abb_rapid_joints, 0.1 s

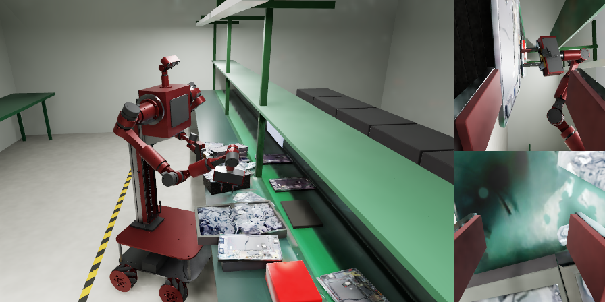R joints 148 -81 -103 -62 40 125 -83, 485 -243 103, -21 29 -93, 96 24 -14, 53. L joints -36 -88 132 -132 -80 10 25, 228 95 127, 76 -65 0, -3 -4 100, 41. Camera 1030 -1740 911, -32 88 -34, 94 34 0
T_ROB_R: MoveAbsJ [147.6,-81.3,-102.6,-61.7,39.7,125.4,-83.2], vmax, fine, tool0;
T_ROB_R: g_MoveTo 52.5;
T_ROB_L: MoveAbsJ [-36.5,-88.3,131.9,-131.6,-79.9,9.7,25.0], vmax, fine, tool0;
T_ROB_L: g_MoveTo 40.9;

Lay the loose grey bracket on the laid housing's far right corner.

T_ROB_R: MoveAbsJ [148.3,-81.4,-104.4,-61.5,38.8,124.3,-85.0], vmax, fine, tool0;
T_ROB_L: g_MoveTo 41.3;
